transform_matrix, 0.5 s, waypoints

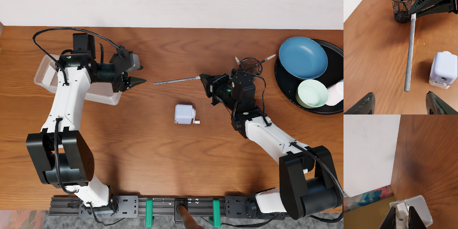R 423 -68 166, 72 58 -38, -38 -13 -92, 10. L 399 139 225, 24 -83 -51, -97 -24 -5, 43. Camera 32 43 895, 33 0 -94, 1 -100 1
right matrix: 0.581 -0.376 0.722 0.423 -0.805 -0.133 0.578 -0.068 -0.121 -0.917 -0.381 0.166; gripper: 0.010
left matrix: 0.077 -0.969 0.236 0.399 -0.503 -0.242 -0.829 0.139 0.861 -0.055 -0.506 0.225; gripper: 0.043

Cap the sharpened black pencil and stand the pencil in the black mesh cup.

right matrix: 0.403 -0.120 0.907 0.414 -0.789 -0.547 0.278 -0.168 0.463 -0.828 -0.315 0.287; gripper: 0.000
left matrix: 0.138 -0.959 0.247 0.396 -0.410 -0.283 -0.867 0.151 0.902 0.018 -0.432 0.222; gripper: 0.044
